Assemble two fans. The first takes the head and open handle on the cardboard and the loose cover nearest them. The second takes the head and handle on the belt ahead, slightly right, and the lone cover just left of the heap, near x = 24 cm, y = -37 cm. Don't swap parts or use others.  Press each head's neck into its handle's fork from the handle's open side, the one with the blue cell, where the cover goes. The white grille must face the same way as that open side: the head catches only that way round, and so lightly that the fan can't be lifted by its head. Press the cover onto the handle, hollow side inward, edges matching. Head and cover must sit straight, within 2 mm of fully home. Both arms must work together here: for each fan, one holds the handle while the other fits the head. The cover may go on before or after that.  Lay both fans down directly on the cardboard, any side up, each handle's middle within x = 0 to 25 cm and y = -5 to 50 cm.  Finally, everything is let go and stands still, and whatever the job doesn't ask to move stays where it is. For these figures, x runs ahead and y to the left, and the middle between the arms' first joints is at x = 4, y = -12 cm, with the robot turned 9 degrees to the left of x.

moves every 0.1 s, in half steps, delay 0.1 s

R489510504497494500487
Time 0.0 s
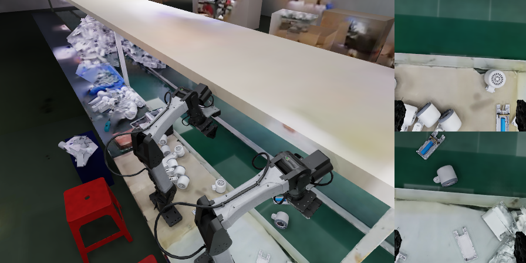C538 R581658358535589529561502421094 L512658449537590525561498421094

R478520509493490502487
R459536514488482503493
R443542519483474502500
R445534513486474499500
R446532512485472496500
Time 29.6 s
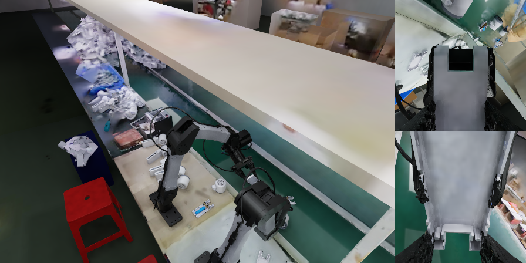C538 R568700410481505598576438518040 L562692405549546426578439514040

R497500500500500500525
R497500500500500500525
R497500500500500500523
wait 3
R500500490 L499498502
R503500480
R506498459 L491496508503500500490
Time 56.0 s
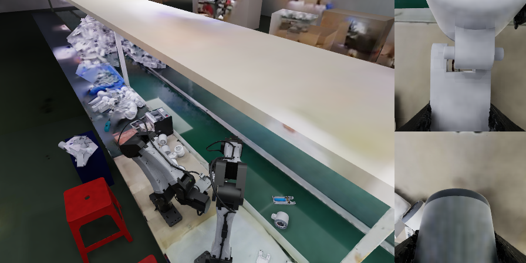C538 R519707422463592515541531414054 L507719414538565566572524435041

R504472508514498491490 L505492504505500496490
R504472508514500491490 L504492505505500496490
R504470508514500491490 L504492505505500496490
R504472508514500491490 L504492505505500496490
R504472508514498491490 L504492505505500496490
R502472507514498491490 L504492505505500496490
R502472507514498491490 L504492505505500496490
R504472505514500491490 L505492504504500495490
R504472505513500493490 L505492504
R504474505512500491490 L503494502
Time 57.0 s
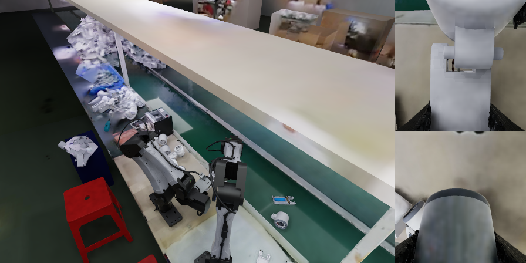C538 R519706422463591516541532415054 L507719415539564567572525435041

R504474505512498491490 L503494502
R504474505512498491490 L503496502
R504474505512498491490 L503494502
R504474505512500491490 L504494501
R502474504512500491490 L503494500
R502476504510500493490 L503496500
R502480504509500494490
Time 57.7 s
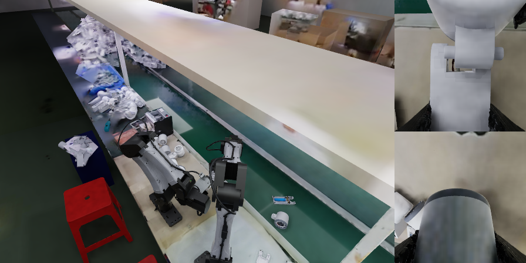C538 R520705422464592517542532415054 L507719415539562568572525435041

R502482504509498494490
R502482504509498494490
R502482504509500494490
R502482504509500494490
R502482504509500494490
R502482504509500494490
R502484504509500494490
R502484504508500496490
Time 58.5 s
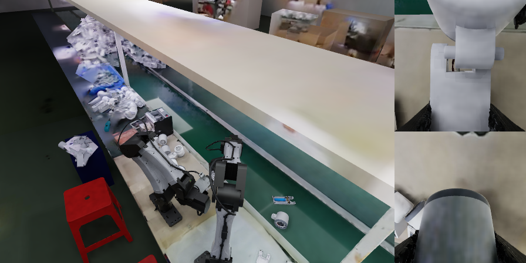C538 R520705422465592518542533415054 L507718415540562567572524435041

R501488506505500496490
R502492504
R502494504
R501492506
R500494507505500496490
R499496512506500495490
R497498513509500494490
R499500517510502493490
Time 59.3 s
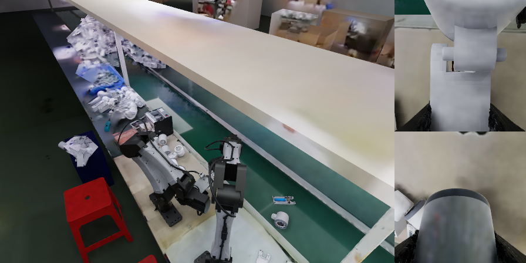C538 R519704422465592518543533416054 L507718415540562567572524435041

R501500516509502494490
R502500517508504496490
R503500515507504498490
R505500514506504499490
R503500512
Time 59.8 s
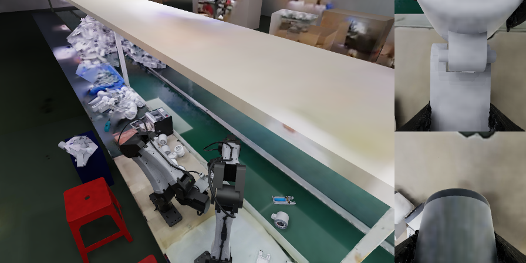C538 R519705423467592520544534417054 L507718415540562567572524435041

R503500512
R503504512
R503504512
R503506512
R505506514
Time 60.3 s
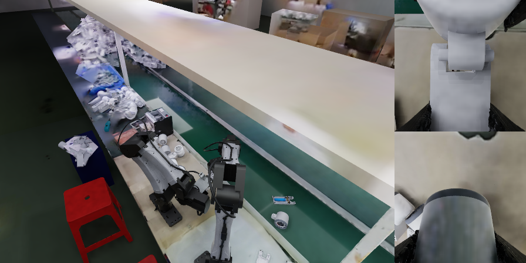C538 R519706423467592521544535417054 L507718415540562567572524435041

R505508514
R503510512
R503510512
R503512512
R503510512
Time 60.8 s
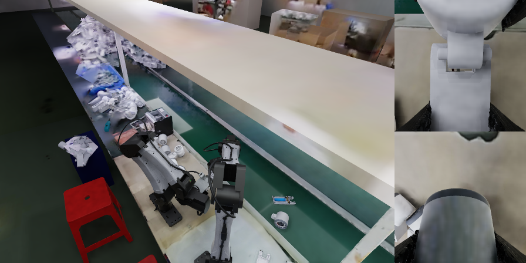C538 R519706424467592522544535418054 L507718415540562567572524435041

R503510512
R503510512
R503510510
R503510510
R503510510
R503510510
R503510510
R503510510
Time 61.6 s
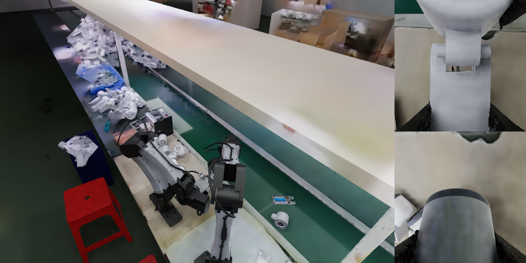C538 R519706424467592523544536418054 L507718415540562567572524435041

R502510507
R502510504
R500510503
R502510501
R502510501
R502510501
R502510501
R502510501
R502510501
R502508501
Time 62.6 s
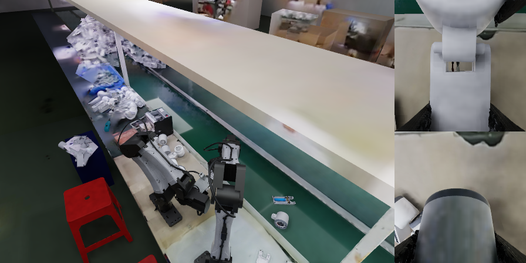C538 R519707425468592523543536417054 L507718415540562567572524435041

R502504501
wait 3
R502500501
R502502501
R500506503498500499490
R499508502
R500512503
R499510504
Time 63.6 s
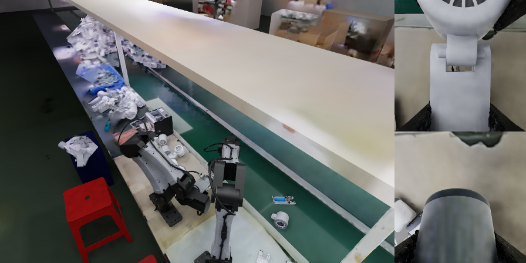C538 R519709425468592522543535417054 L507718415540562567572524435041

R501512506
R501514508
R503518510
R503518510
R501516508
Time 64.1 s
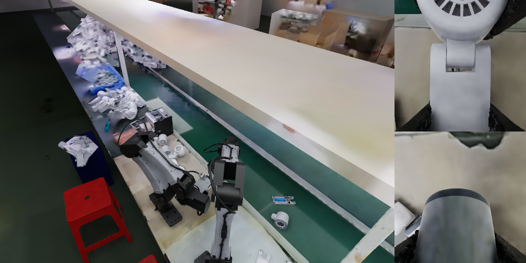C538 R519710426467592521543535417054 L507718415540563567572524435041

R501514508
R502508507
R502508507
R502508507
R502508507
R502508507
R502508507
R502508507
R502506507
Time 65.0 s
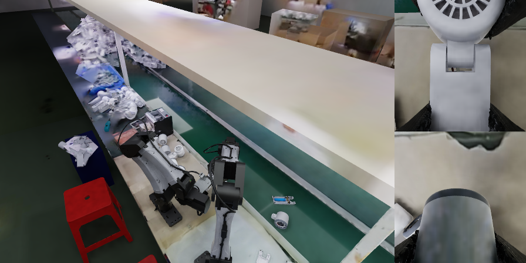C538 R519711426467592521543534417054 L507719415540563567572524435041

R501506506 L502496501
R502504507 L503496502
R502502507 L503496502
R502502507 L503496502
R502502507 L504496501
R502502507 L504496501
R502502507 L503496502
R502502507 L503496502
R502502507 L503494502
R502502507 L504496501
R502500504501500498490 L504494501
R500500500500500500490 L504494501
R500498500500500500540 L503494502
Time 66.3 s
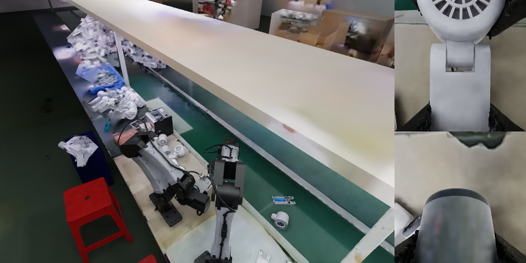C538 R519712426466592521543535417054 L506719414539564566572524435041

R500498500500500500540 L505494504
R500498497500500500534 L503494502
R496492482493500502500 L503498500
R494488475492500504500 L504498498
R492488471489500504500
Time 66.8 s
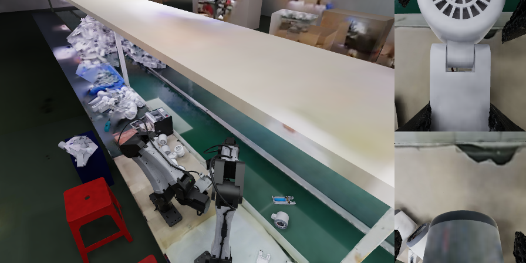C538 R520713429468592525544537418093 L507719415539563567572525435041

R492488471489500504500
R494478468489500504500
R498470466489500504500
R505446461489498504500
R514424455489498504500
R519398452492498504500
R528382446492498504500
R518398443491498506500
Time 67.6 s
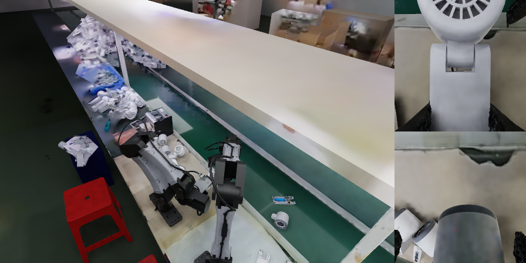C538 R523707430469592525543537417093 L507718415540562567572525435041

R518394431492494504488
R520392417492492501488
R518396421494492501493
R528404408498490496500 L500498503498496499490
R531420393499484492500 L501496506498492499490
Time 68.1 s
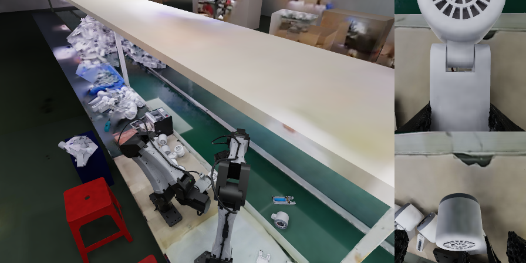C538 R530697426470592524544536417082 L507718415540562567572524435041

R536432384497482488500 L501494506497490498490
R539448374495482486500 L499492514495480496490
R537460370494480485500 L496494522494472495490
R537466370494478485500 L492494527494468495490
R520466392493480490500 L487500520496476499490
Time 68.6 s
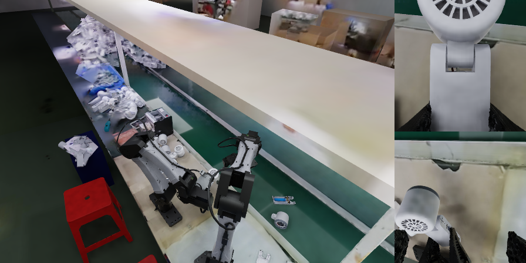C538 R540693414478594526551534421082 L509716416537562569579518441041

R516470394496480489500 L487500520494476501490
R513476387496478489500 L485498523492472501490
R520480375495478486500 L484496528492466501490
R512472401498482489500 L484502518492476504490
R503480404500480487500 L482506517491476506490
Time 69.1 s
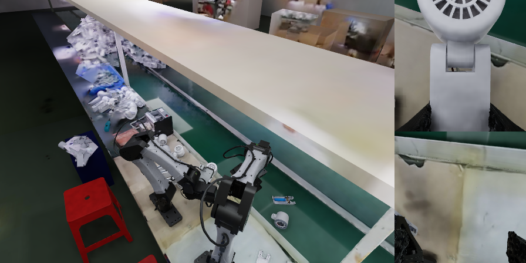C538 R549694398486596524561527425082 L510713421529562573589509456041

R498494400498480489500 L481506518489474504490
R503504384500480487500 L481502521488468503490
R504492410501484488500 L482506514489476504490
R502492416504480485500 L482508514489476504490
R502496416504478485500 L479508517488474503490
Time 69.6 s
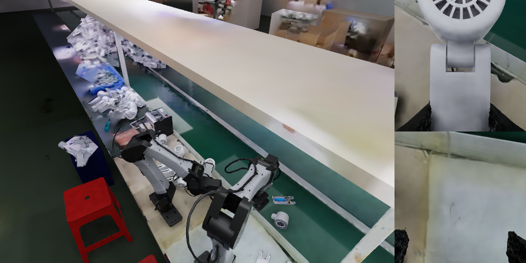C538 R552698384492597523568522430082 L510711424522564573595503469041

R505506398504480485500 L480506520486468502490
R500498417504482488500 L482508514488474503490
R498498420504480485500 L482514511486474505490
R498504420504476485500 L480518513486474505490
R500512404504478485500 L479520517485468503490
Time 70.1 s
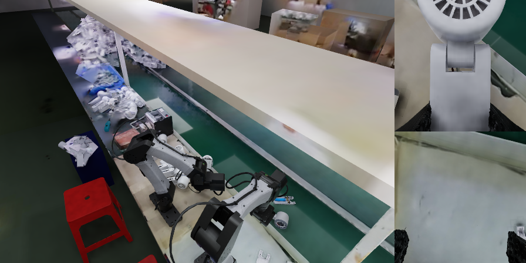C538 R556702371499597524573517434082 L510710428514567573599497484041

R494502425503480487500 L482518511488476503490
R493504430503476487500 L483524509488474503490
R495508428504474485500 L484528511486472502490
R496518414504476485500 L485532516484468501490
R487508437506476489500 L487526510486474499490
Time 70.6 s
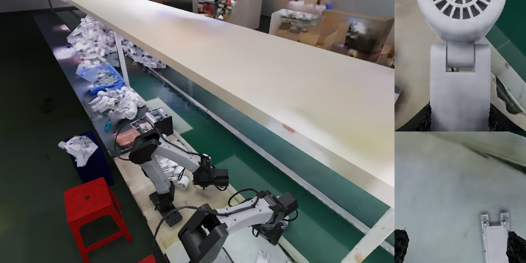C538 R561708355507597524578509438082 L510712431503569572600494501041

R486510449508472489500 L491528508485474496490
R487514457510472490500 L494528508484474495490
R484518455510476490500 L496530509484474495490
R484512468510476490500 L495528506486476495490
R483498487512476491500 L497524500488484496490
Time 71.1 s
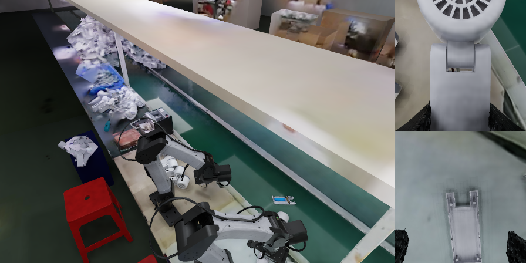C538 R564716340513596523582503443082 L509714435494573568598491518041

R482496494512480494500 L497528500488484499490
R480496497512482494500 L494530501488484499490
R475498496512486497500 L493532502488484499490
R476498499511486498500 L494530501488486499490
R476492505511488498500 L494528498490490500490
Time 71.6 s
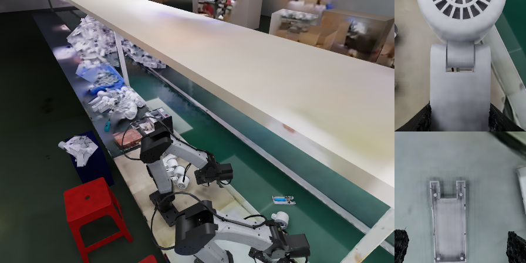C538 R565718336516596524585499448082 L509717437492575566596488525041

R477488510513490500500 L494530495490492503490
R473486515513492503500 L492532494490494503490
R471486515512492504500 L489536494490494503490
R471486515512494504500 L486534495492496504490
R471486515511494506500 L482532494491496506490
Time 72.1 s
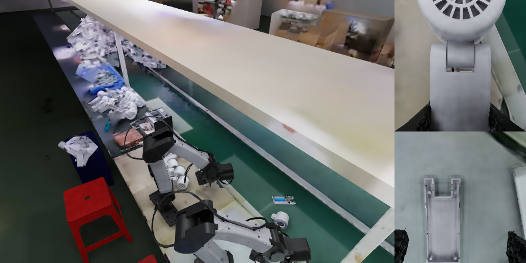C538 R566719336518595525587497450082 L511718437493575566595486527041

R471486515511494506500 L478532493491496508490
R469486514511494506500 L476532492490496510490
R469486514511494506500 L474532491490496510490
R469486514511496506500 L473530492490496510490
R469486514512496507500 L473530492490496510490
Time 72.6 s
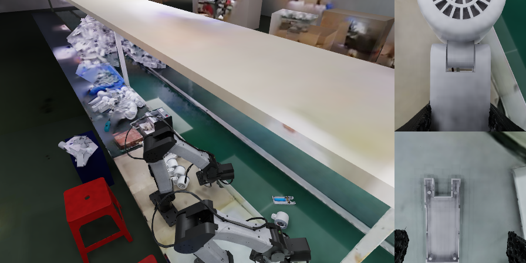C538 R566719336518595525587497451082 L512719437494575566595484527041

R469486514512496507500 L473530492490496510490
R471486515511496506500 L473530489492496511490
R469486517511496506500 L473530489492498511490
R469486517511496506500 L472530491492498511490
R468486516511496506500 L474528491492498511490
R469486514511496506500 L474528491492498511490
R469486514511496506500 L474526491490498510490
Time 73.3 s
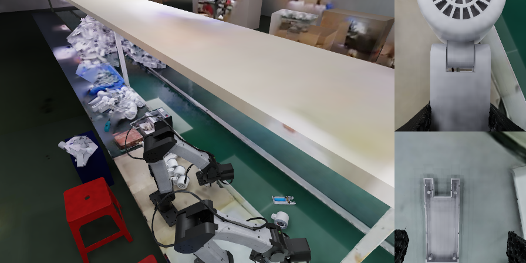C538 R566719336518595525587497451082 L511719437493575566595484528041

R468486516511496506500 L474526491490498510490
R469486517511496506500 L474526491492498511490
R469486517512496507500 L474526491492498511490
R468486516511496506500 L476526492492498511490
R468486516511496506500 L476526492492498511490
R469486517511496506500 L474526491490498510490
R468486516511496506500 L474526491492498511490
R469486514511496506500 L474526491492498511490
R460482520517494508500 L476526492492498511490
R451478525518494509500 L476526492492498511490
R444476528520492510500 L474526491492498511490
R446476524518494509500 L476526492492498511490
R446482522516494512500 L474526491492498511490
R448486518515494514500 L476526492492498511490
R456490514513496513500 L476526492492498511490
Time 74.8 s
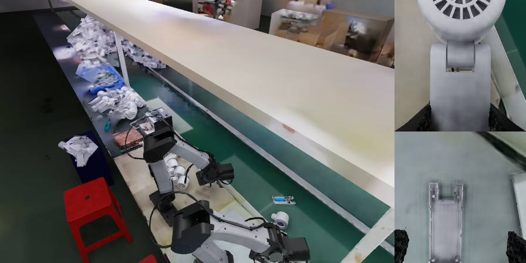C538 R565717337519594528588497452082 L511719437493575566595484528041

R463492512509496512500 L476526492492498511490
R467494510507498510500 L476526492492498511490
R471496508506498509500 L476526492492498511490
R475498506504498508500 L476524492491498508490
R474496505504498508500 L482516494492498507490
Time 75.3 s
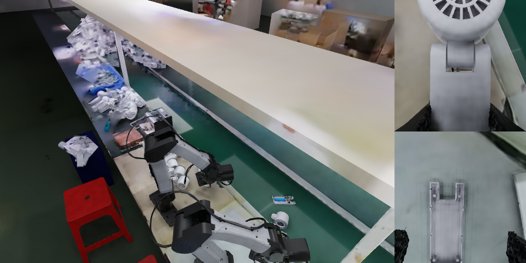C538 R565717337518594528588497452082 L510721437491576564595488528041

R474496505504498508500 L491508496
R471494505504498508500 L495504496
R470494507504498508500 L496502499
R468492506506498509500 L496502499
R468492506506498509500 L496502499
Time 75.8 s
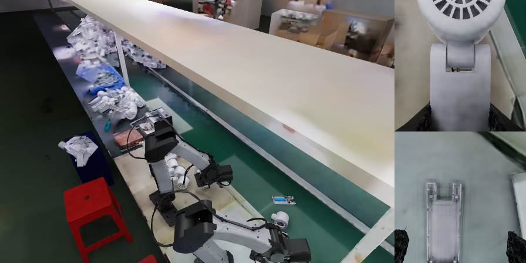C538 R566718336519594528587497452082 L509722436490577562595489529041

R468492506506498509500 L496502499
R468492509506498509500 L496502499
R467492507506498509500 L496502499
R467492507506498509500 L496502499
R467492507506498509500 L497502498
R468492509506498509500
R467492507506498509500
R467492507506498509500
R467492507506498509500
R457490510506498512500
R449488511507498513500
R443486512509498514500
R445486513509498514500
R446486512509498514500
R447488513509498514500
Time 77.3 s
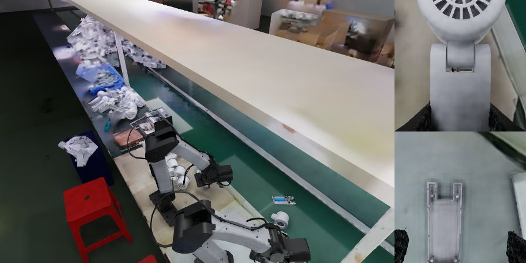C538 R566718337519594528587497452082 L508723436489577562595490529041

R456490512507498513500
R462490511507498510500
R468492509506498509500
R474494508505498506500
R475494506505498506500
R475494506504498508500
R472494507506498509500
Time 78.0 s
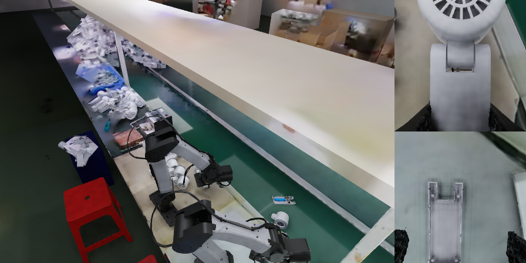C538 R566718336519594528587497452082 L508723436489577562595490529041

R470492507506498509500
R470490507505498506500
R470490507505498506500
R470490507505498506500
R470490507505498506500
R470490507505498506500
R470490507505498506500
R470492507504498508500
R471494508506498509500
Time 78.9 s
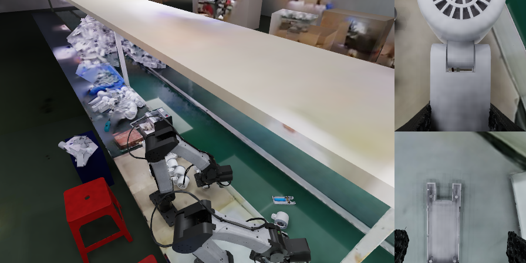C538 R566717336520594528587496452082 L508723436489577562595490529041

R471498508504498511500
R474500508504498511500
R476500509504498511500
R475500506506500509500
R477500507506498509500
R475500506506498509500
R477500507506498509500
R477500507506498509500
R477500507506498509500
R477500507506498509500
R477500507506498509500
R477500507506498509500
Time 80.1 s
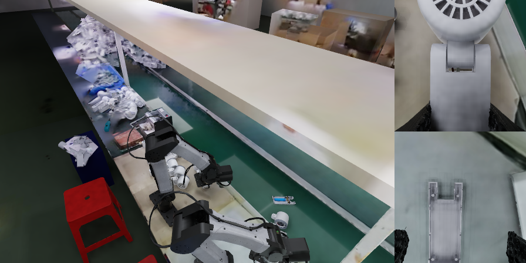C538 R565717337519594528588497452082 L508723436489577562595490529041

R480498507504498508500
R485498506504500505500
R490498503
R495498504
R496500502
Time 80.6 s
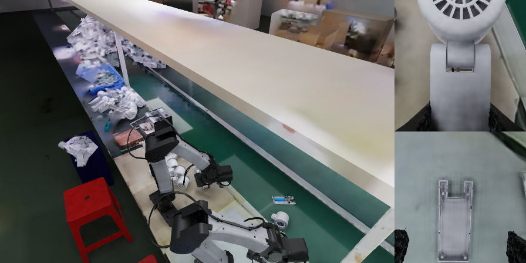C538 R563717337516594530588500452082 L508723436489577562595490529041

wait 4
R502508507 L498502499
R506516512 L496504499499500502490
R517532523 L492512497496500505490
R529542532 L489518494497500508490
R534538528 L489518494495500506490
R539532522498506493500 L488520493495500506490
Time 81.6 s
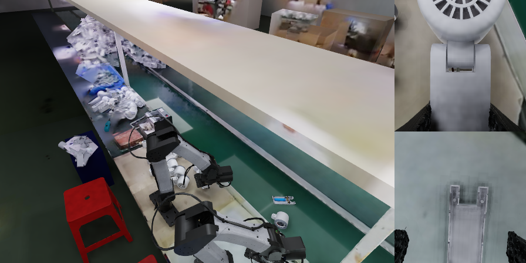C538 R561722341511595531589505454082 L508724436487578562595492529041

R539526518499506492500 L486520492495500506490
R536528515499506492500 L484522491494500508490
R531520509496506492500 L485518493495500506490
R528518506497504490500 L485518493495500506490
R526516505496504492500 L485518493496500505490
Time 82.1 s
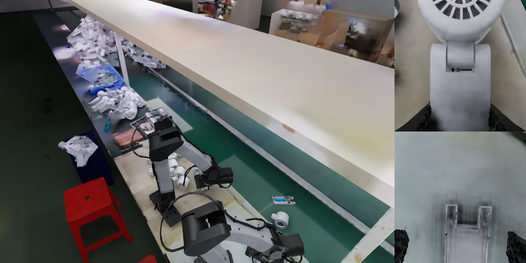C538 R564727344512594532588505453082 L507726435485579560595496530041

R523522503495504494500 L483520492495500506490
R520518503496502495500 L485518493496500505490
R519516502495502494500 L488516493
R516516502495504494500 L488516493496500505490
R514514501495504494500 L489516494
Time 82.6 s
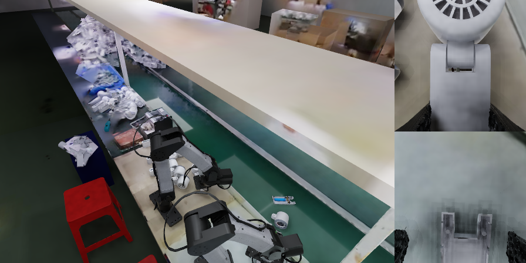C538 R564730345512594532588505453082 L505727434482579559595499530041

R516512499495504494500 L490514497
R518508499495502494500 L492510497
R520506497495502494500 L492510497
R517506498495502494500 L492510497
R517506498494502495500 L492508497
